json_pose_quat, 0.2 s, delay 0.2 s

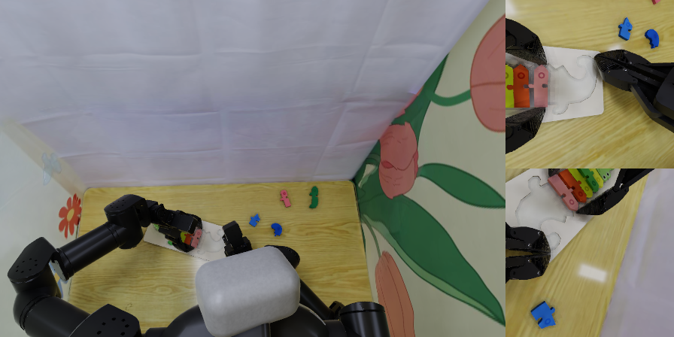R 332 52 17, 58 27 -77, 42 -91 -1, 0. L 320 165 16, -18 -45 -87, -93 36 0, 66. Camera 75 -6 1280, 37 -3 -93, -3 -100 1
{"right": {"position": [0.332, 0.052, 0.017], "rotation": [0.075, -0.919, -0.202, -0.329], "gripper": 0.000}, "left": {"position": [0.320, 0.165, 0.016], "rotation": [0.207, 0.546, -0.799, 0.142], "gripper": 0.066}}

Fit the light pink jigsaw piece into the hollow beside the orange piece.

{"left": {"position": [0.322, 0.171, 0.017], "rotation": [0.208, 0.549, -0.798, 0.141], "gripper": 0.056}}
